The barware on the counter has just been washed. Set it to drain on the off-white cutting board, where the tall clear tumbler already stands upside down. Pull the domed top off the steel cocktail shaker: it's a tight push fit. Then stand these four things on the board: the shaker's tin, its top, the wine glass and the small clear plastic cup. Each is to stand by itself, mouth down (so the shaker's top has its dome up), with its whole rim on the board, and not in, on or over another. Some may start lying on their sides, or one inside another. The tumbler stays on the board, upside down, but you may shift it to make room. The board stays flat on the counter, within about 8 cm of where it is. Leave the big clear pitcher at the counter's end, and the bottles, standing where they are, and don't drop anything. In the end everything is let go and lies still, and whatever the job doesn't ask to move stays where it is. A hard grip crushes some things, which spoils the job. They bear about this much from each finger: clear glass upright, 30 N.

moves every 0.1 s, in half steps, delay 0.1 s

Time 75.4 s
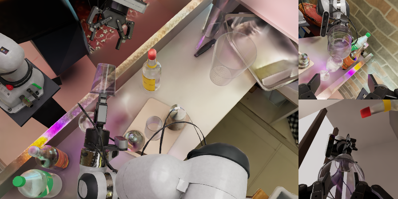C572 R467713328512472595474592530048e533642247 L465710363468545417414449506089e386638380

R513514502494508502500 L520498477470500457500
R507508502496506501500 L520498477470502457500
R503506500 L518498478473502460500
L517498480477500465500
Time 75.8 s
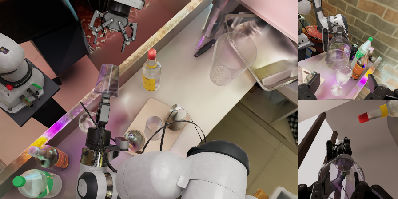C572 R469715329515474595475592529048e534642249 L469709359476537410405471513089e386638381

L517498483479500470500
R497496497 L514500485480500475500
R497496497 L515500487480502475500
R499496499 L515500487479502476500
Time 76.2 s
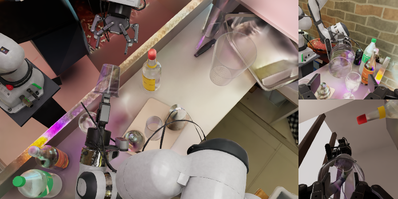C572 R469716329516475596474592528048e534643250 L471709357481531407402489516089e386638381

R499496499 L515500490481502482500
R499496499 L510500494488500489500
R499496499 L507500496490500495500
R500496500 L506500498
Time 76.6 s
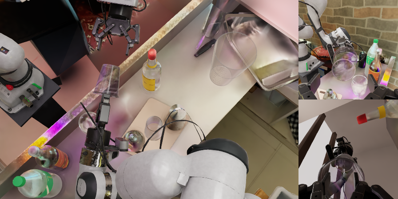C572 R469716328516475596474592528048e534643250 L473709355483526405401499517089e387638382

L504500499
L504500499
hold
hold
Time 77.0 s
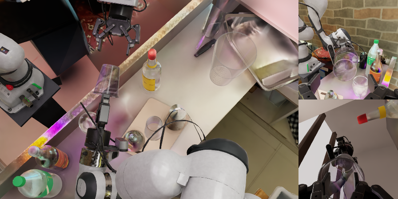C572 R469716328516475596475593528048e534643250 L473709355484525404401500517089e387639382

hold
hold
hold
hold
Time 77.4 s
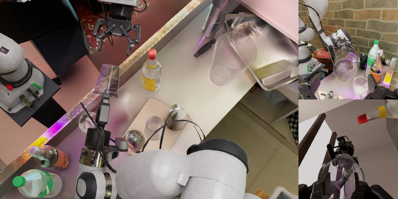C572 R469716328516475596475593528048e534643250 L473709355484523404401500517089e387639383

hold
hold
hold
hold
hold
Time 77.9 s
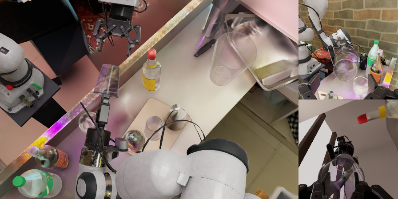C572 R469716328516475596475593528048e534643249 L473709355484524404401500517089e388639383

hold
hold
hold
hold
hold
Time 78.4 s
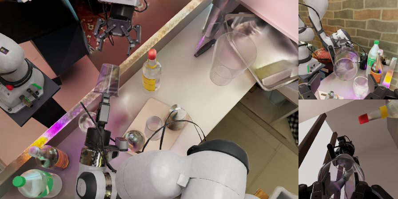C572 R469715329516475595475592529048e534643249 L474709355484524404401500517089e388639383

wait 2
L494506481
L491510465
L487514455501500501500
L488516460
L490516461
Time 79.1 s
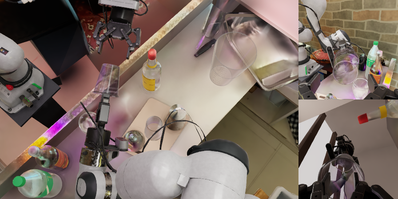C572 R469715329516475595475593528048e534643249 L473709352482522404402500519089e388639383

L491516465504496499500
L491516468506496498500
L491516468506496498500
L490516471507494496500
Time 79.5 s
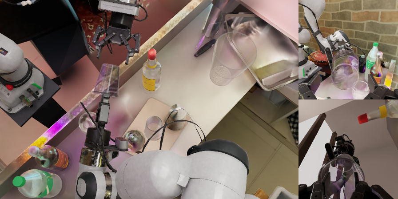C572 R469715329516475596475593528048e534643249 L472710348481521404402499520089e388639381

L490516471507494496500
L490516471507494496500
L490516477506496498500
L493516483506496498500
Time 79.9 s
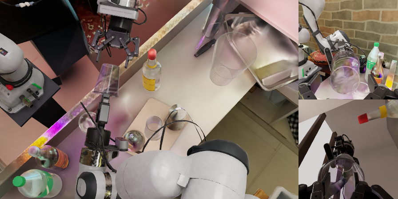C572 R469715329516475595475593528048e534643249 L472711345481522404402499519089e387638380

L494514487506496498500
L495512491504494496500
L495512491504494496500
L495512491504496496500
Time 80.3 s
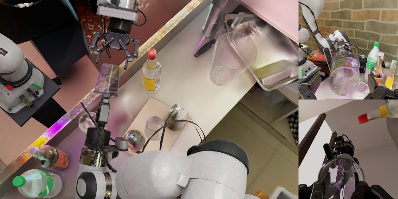C572 R469715329516475596475593528048e534643249 L472711344481522404402499519089e387638379

L493510493506496498500
L496506496
hold
hold
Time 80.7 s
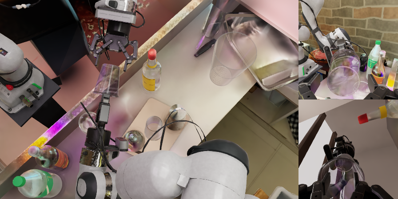C572 R469715329516475596475593528048e534643249 L471712343483525405402500518089e385637377

L501500504
L501500504
hold
hold
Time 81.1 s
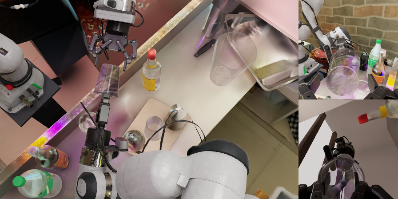C572 R469715328516475595475593528048e534643249 L471713343484526405401500517089e385637375

hold
hold
L503498500497502500475
L504496502497500500475
L504496502497500500476
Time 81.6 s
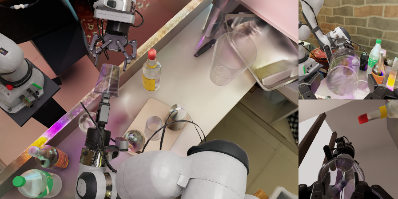C572 R469715328516475595475593528048e534643249 L471713343484526405401500517080e385637375

L504496502499500501493
L503498497
L501500492
L501500486
L498504483
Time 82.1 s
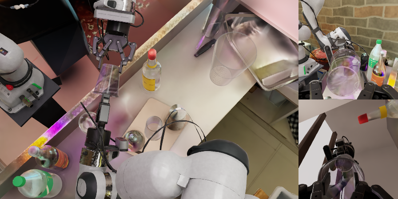C572 R469715328516475595475593528048e534643249 L471712343484525405401500517064e385637375

L498506480
L497508479
L497508479
L496508477
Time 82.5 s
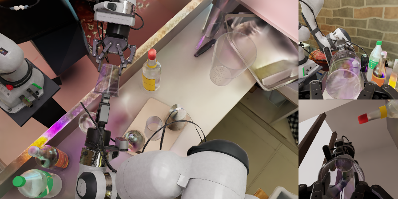C572 R469715328516475595475593528048e534643249 L471712340483524404401500517064e385637375

L497506481
L498506486
L498504489
L498504489
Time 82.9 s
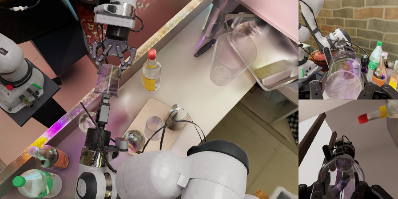C572 R469715328516475596475593528048e534643249 L471713339483523404401500517064e385637375

L498504489
L498504489
L496504490
L498502491
R500496503 L498500494
R500496503 L499500496
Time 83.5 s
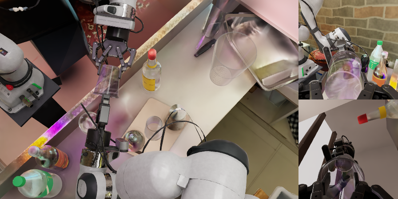C572 R469716328515475596476593528048e534643249 L471713338483524404401500517064e384637374

R501496504 L499500496
R501496504
R501498504
R501498504
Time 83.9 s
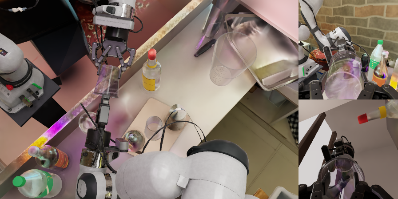C572 R469716328515475596475593528048e534643249 L470713338484525405401500516064e384637373

R501498504
R501498504 L498502491
R501498504 L497504487
R501498504 L497504487
R501498504 L498504489
R501498504 L496504490
R501498504 L496504490
R501498504 L496504490
R501498504 L496504490
R501498504 L496504490
R501498504 L496504490
R501498504 L496504490
R501498504 L496504490
R501498504 L496504490
R501498504 L496504490
R501498504 L496504490
R501498504 L497504487
R501498504 L497506484
R501498504 L497506484
R501498504 L495506486
R501498504 L495506486
R502498506 L495506486
R502498506 L497506487
R502498506 L497506487
R502498506 L497506487
R502498506 L497506487
R502498506 L497506487
R502498506 L497506487
R502498506 L497506487
R502498506 L497506487
R502498506 L497506487
R502498506501500501480 L496504493
R502498506501500501480 L497502497
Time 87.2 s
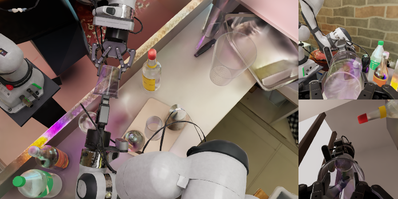C572 R468716328515475596475593528048e534642249 L470713337484525404401500516065e384637373

R502498506501500501481 L497502500
L501498510
R490506495 L503496519
R489506494 L504494520
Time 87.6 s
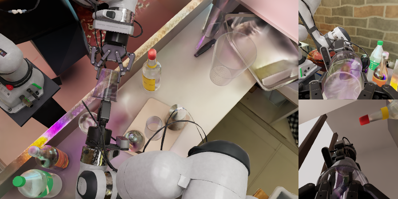C572 R470715329517474595475592529028e534642248 L470714335483525405402500518065e384637372

R500500500500500500500 L500500500
hold
hold
hold
L500498506
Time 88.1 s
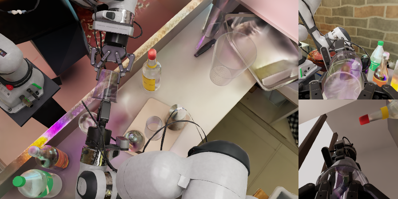C572 R470715329517474595475592529028e534642248 L470714334483524404402499517065e383637372

L501498507
L501498507
L501498507
L500500506
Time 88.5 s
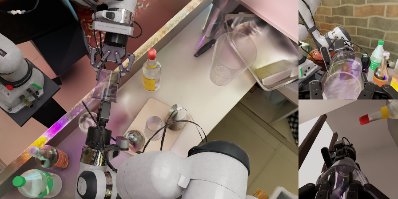C572 R470715329517474595475592529028e534642248 L470714334483525405401500517065e383637372

L501500504
hold
hold
hold
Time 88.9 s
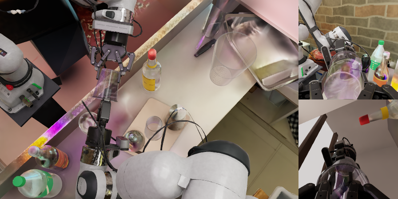C572 R470715329517474595475592529028e534642248 L470714335484525405401500516065e383637372

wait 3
R493508471
R489516443
R487518431
R482534417494500500500
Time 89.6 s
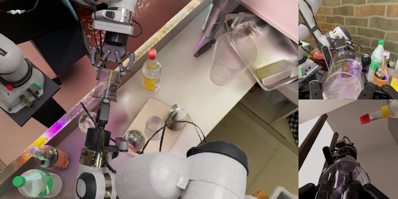C572 R469714327516473595475592530028e533642248 L470714335484525405401500517065e383637372

R478546412489500502500
R473558425479500503500e479514521 L488480481510498502500
R468564437469500504500e490510519 L480462462520492504500
R469560453467500505500 L473448449527490506500
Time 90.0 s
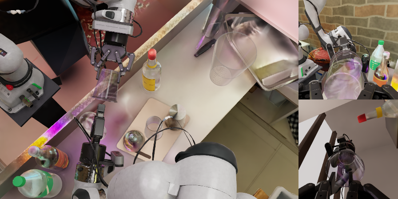C572 R465717316515477596474593526028e530643247 L470714334484526405401500517065e382637370

R464558462464500505500 L464440435534484508500
R462558469461500505500 L456438426539482508500
R465558475463502503500 L456444429538480507500
R462560475460502500500 L455444431538478507500
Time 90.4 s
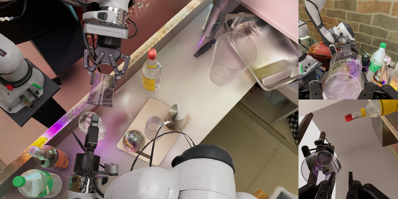C572 R459723310512490599470595514028e530642246 L467705326487538408401496513065e371637355

R459562472457502500500 L457440434538476507500
R461560473459502499500e510520550 L461444444532478506500
R473546481472504541500e509516543 L476456455535476506500
R485534489485510583500 L489470464536474508500
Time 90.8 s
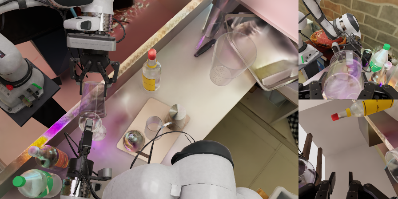C572 R453729306510503599466594500028e531643248 L462698317492555417400492503065e357642337

R496526493495514612500 L521500487538474507500
R502524493498516619500e503512527 L546526507541474507500
R502522493497514596500e503510524 L549534516534480508500
R502518493497514591500 L556540528532482509500
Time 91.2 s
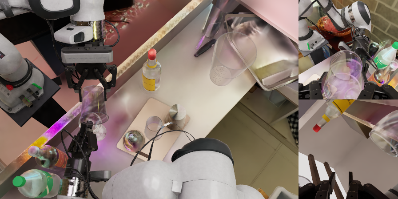C572 R452730306510507599423564503028e531644249 L464699314500569428401490491065e351648328

R501516492499514592500 L563542538532482509500
R501516492499514589500 L563540538531482508500
R501516492500514594500e500510521 L567540537531482508500
R502516493500514596500e499510520 L570540534531482508500
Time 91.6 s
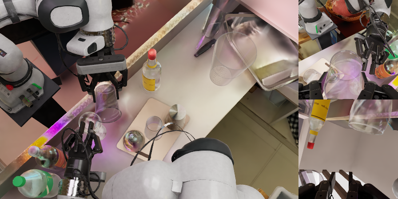C572 R452731306509508599403521508028e531644249 L472708318504581441402490481065e355649325

R502516493499514592500 L568538531529484509500
R501516492500514594500 L570538531529484509500
R501516492500514596500 L573538531529482509500
R501516492500514591500e500508518 L569532530526484509500
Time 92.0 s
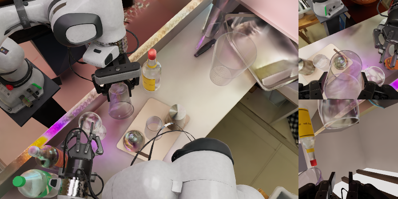C572 R452731306509508599405471511028e531644249 L481718324505589456404491472065e362649324

R502516493500514594500e500508518 L571532528527484506500
R501516492500516596500 L573534529528482505500
R499516493500514594500 L571530526527482506500
R499516493500514594500 L572532527528482505500
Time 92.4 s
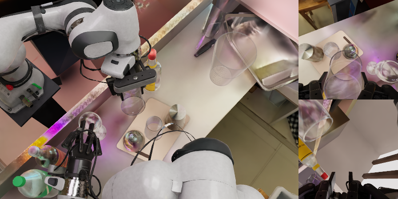C572 R452731306510508599431428512028e531644249 L490728329505595470407493463065e370650322

R499516493500514596500e500508516 L575532527528482505500
R501518492499514592500e500508516 L574526526527484503500
R501518492500514596500 L569530524530484503500
R499514493501514601500 L569536524534482502500
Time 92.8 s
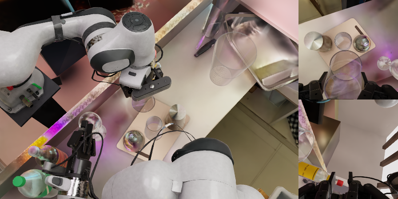C572 R452731306510508599475404510028e531644249 L498737333502599484410495456065e380653321

R499514493500514591500 L562532522533482501500
R499514493500514594500e502506514 L551544519527486497500
R499514493501514598500e502506514 L543554518520492496500
R499516493500514591500 L536554514514494495500
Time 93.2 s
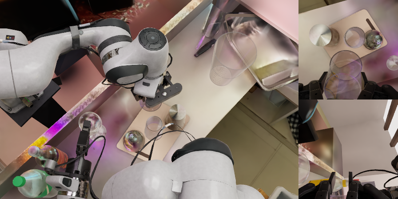C572 R452731306510508599525403505028e531644249 L505747336500600495413497451065e389657318

R500514494500514591500 L529558506510496494500
R500514494500514591500 L527562500506496492500
R500514494500512588500e503504513 L523560496503496492500
R499514493498510564500e503504513 L519540497503498492500
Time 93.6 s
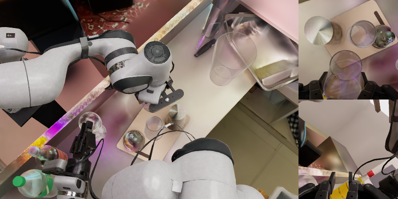C572 R452731306510508599568427499028e531644249 L506759338499600499414498449065e393661316

R499514493497508554500 L519532497503498492500
R500512494497508548500 L520522496503500492500
R500510494497508545500 L522520494501500492500
R500510494496508538500 L522516494501502492500
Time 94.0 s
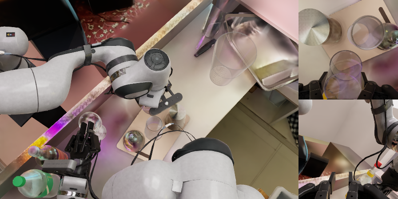C572 R452731306510509599587450495028e531644250 L506767338498600500415499448065e395664314

R499510493497506532500 L523512496501502492500
R499510493494506527500 L522506494501502492500
R499510493494504524500 L523504493501502492500
R499512493494504524500e504504510 L523502493502502490500
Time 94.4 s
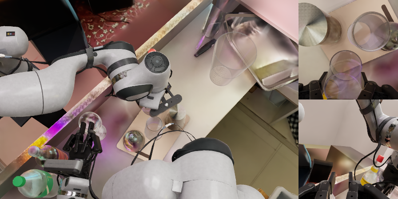C572 R452731306511509599593465493028e531644250 L506772339498600500415498447065e396666313

R500512494494504524500e502504511 L523502493502504490500
R500512494493504519500 L522500491502504490500
R500510494495504512500 L522494491501504492500
R500510494494504505500 L522488491501502492500
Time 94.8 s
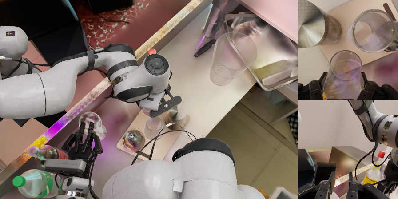C572 R452731306511509599597475492028e531643250 L506775339498600500415499448065e397667313

R499510493494502502500 L523484493501502492500
R499510493494502502500 L523482490499502490500
R499510493494502502500 L523482490499502490500
R499510493494502502500 L523482490501502492500
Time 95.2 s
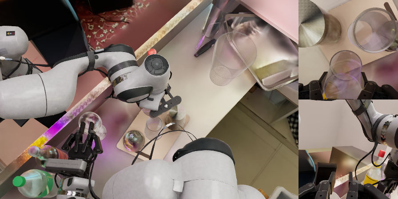C572 R452732306510510599597477492028e531643250 L506775339498600500415499448065e397667312

R500508494494502500500 L517482493502502493500
R499508496 L512484492
R499506499 L507488493
R500506500 L504492496
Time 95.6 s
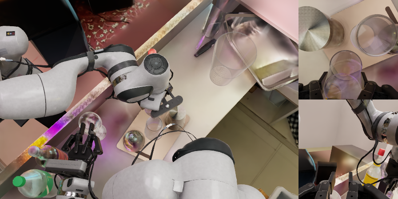C572 R452732305511511599597478492028e531644250 L508773338501600500414501448065e397667312

hold
hold
hold
R501496501
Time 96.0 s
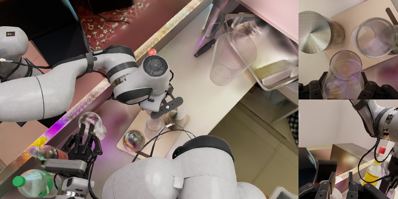C572 R452733305511513599597478492028e531644251 L509773337502600501414503449065e396668311

R501494501
R501494501
R501494501
hold
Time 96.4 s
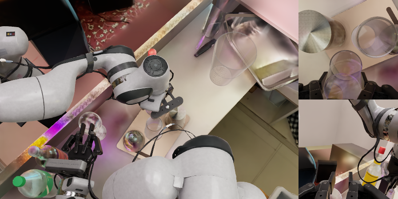C572 R452733305511513599597477492028e531644251 L509773338503600501414503449065e396668311

hold
hold
hold
hold
